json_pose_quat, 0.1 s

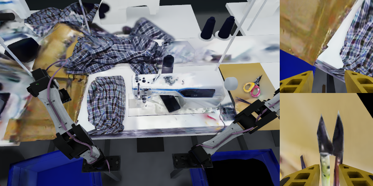R 237 -705 82, 12 -18 -98, -79 57 -20, 22. L 258 421 260, 28 17 -95, 51 -86 0, 40. Camera -174 21 976, 55 0 -84, -3 -100 -2
{"right": {"position": [0.237, -0.705, 0.082], "rotation": [0.013, -0.449, 0.887, -0.107], "gripper": 0.022}, "left": {"position": [0.258, 0.421, 0.260], "rotation": [0.045, -0.952, -0.259, -0.159], "gripper": 0.040}}

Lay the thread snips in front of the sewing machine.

{"right": {"position": [0.229, -0.665, 0.111], "rotation": [0.044, -0.547, 0.825, -0.133], "gripper": 0.000}, "left": {"gripper": 0.039}}
